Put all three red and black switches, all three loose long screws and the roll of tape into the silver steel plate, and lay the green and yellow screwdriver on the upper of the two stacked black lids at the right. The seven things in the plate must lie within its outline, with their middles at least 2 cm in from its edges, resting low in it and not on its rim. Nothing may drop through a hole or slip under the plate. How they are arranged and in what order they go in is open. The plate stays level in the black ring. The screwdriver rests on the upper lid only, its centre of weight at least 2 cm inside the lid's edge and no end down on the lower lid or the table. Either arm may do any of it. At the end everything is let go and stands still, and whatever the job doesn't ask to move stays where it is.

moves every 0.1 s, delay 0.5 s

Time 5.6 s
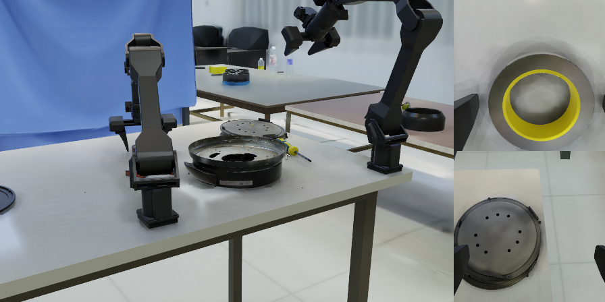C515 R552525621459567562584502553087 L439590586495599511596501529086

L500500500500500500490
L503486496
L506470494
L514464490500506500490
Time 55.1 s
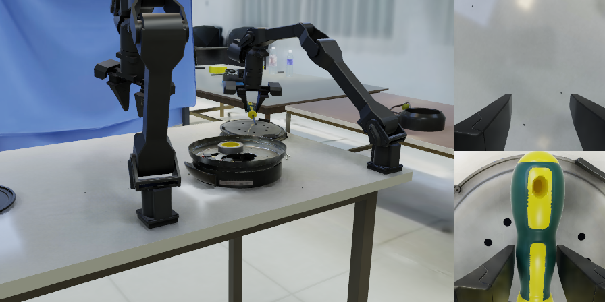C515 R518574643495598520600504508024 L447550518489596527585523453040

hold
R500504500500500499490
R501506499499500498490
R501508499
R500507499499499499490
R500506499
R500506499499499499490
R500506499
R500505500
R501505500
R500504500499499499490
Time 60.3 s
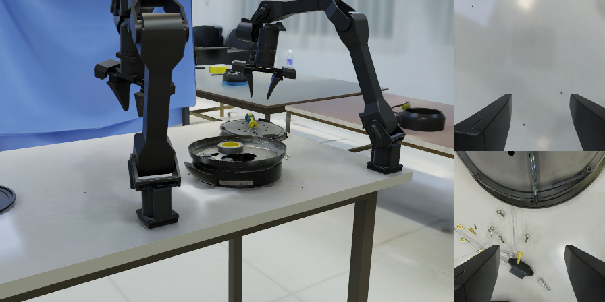C515 R524559602489599499599511499044 L447550518489596527585523453040

R521530463495501495500
R521526468496501496500
R519521474497500497500
R515516481498500497500
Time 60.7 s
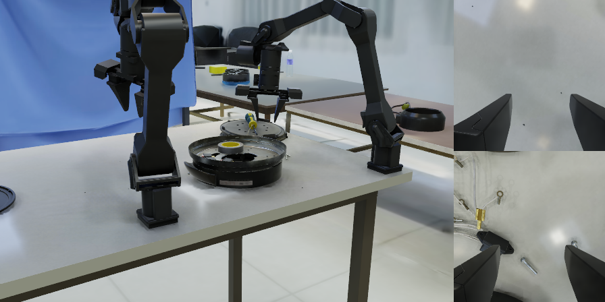C515 R530573585496600491600504497044 L447550518489596527585523453040

R509509489
R504504496
hold
hold
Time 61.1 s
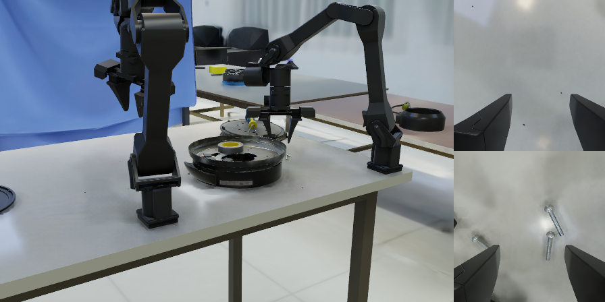C515 R538584572502599486600498497044 L447550518489596527585523453040

hold
hold
R500501499499500500476
R500503500500500500476
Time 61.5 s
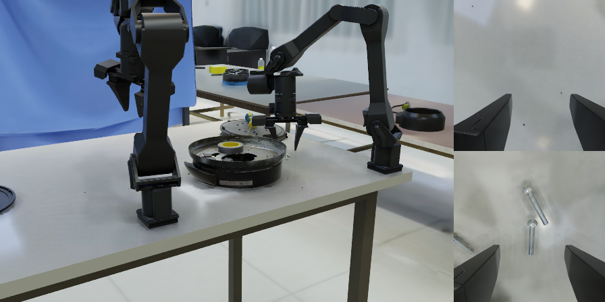C515 R541586569503599485600496497044 L447550518489596527585523453040

R500504500500501500489
R500504500500500500509
R500504500
R500504499
R501504499
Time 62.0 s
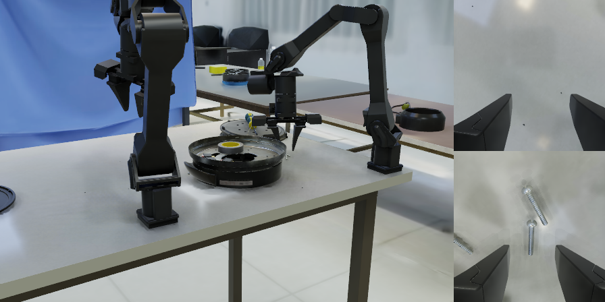C515 R541586569503599485600496497011 L447550518489596527585523453040

R500504500
R500505499
R499504499
R500504499
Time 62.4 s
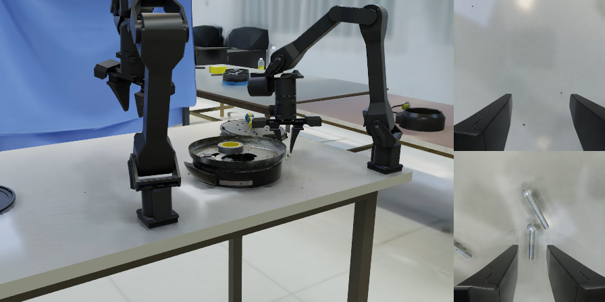C515 R541588569503599485600496496019 L447550518489596527585523453040

R501505500
R501505500
R499504500
R499504500
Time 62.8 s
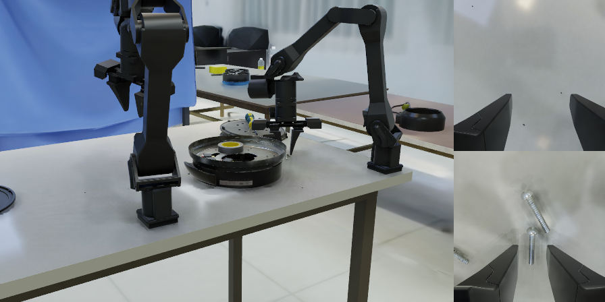C515 R541589569503599485600496496019 L447550518489596527585523453040

R500500500
R500500500
R500500500
R500499500
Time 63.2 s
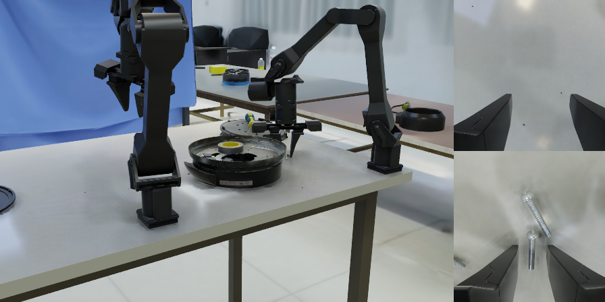C515 R541591569503599485600496496019 L447550518489596527585523453040

hold
R500500500500500500495
R500500500500500500495
R500500500500500500495
R500500500500500500495
R500500500500500500495
R500500500500500500496
R497479496500497500500
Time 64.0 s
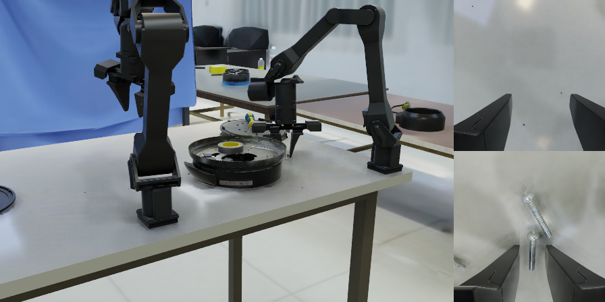C515 R541591569503599485600496496011 L447550518489596527585523453040

R495457491500494500500
R490451478500489501500
R487458466500484500500
R484461461500482500509
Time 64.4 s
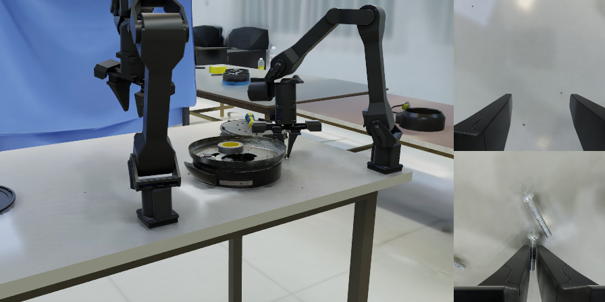C515 R541591569503599485600496496001 L447550518489596527585523453040

R484460461500482500500
R491476476500490500500
R497492492500497500500
hold
